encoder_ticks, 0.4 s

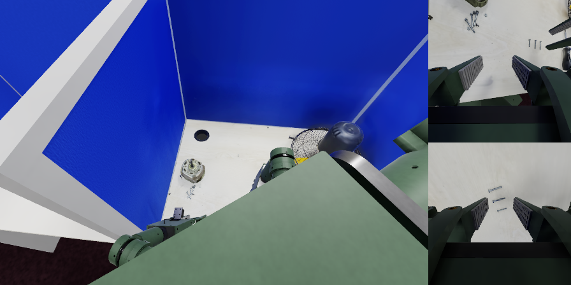R joints 95 -78 41 119 11 -109 17, 266 -286 62, 6 6 -100, -61 79 1, 48. L joints -65 -118 154 -99 25 79 -18, 303 -77 79, 18 -50 -85, -54 -77 34, 56. Torso joints 270. Base. Head -30 55. Camera 106 -34 828, 50 -29 -82, -49 -87 1
3126,1156,2510,3408,2178,812,2236,48,1312,701,3798,916,2337,2952,1839,56,270,0,0,2048,1708,2674

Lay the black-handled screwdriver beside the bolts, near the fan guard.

3065,1143,2565,3528,2145,698,2350,50,1312,701,3798,916,2337,2952,1839,56,270,0,0,2048,1709,2673
